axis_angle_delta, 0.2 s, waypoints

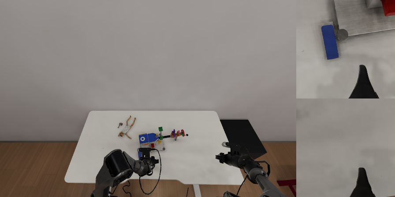R 220 -358 184, 41 0 -91, -16 -98 -7, 42. L 243 92 78, 48 -9 -87, 0 -99 10, 42. Camera -49 76 1019, 67 2 -75, 1 -100 -2

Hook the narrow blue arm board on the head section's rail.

right position: 0.0 0.0 0.0; rotation: 0.22 0.78 0.59 0.3; gripper: 4.3
left position: -0.3 5.1 -0.9; rotation: 0.45 -0.29 0.84 12.7; gripper: 3.6
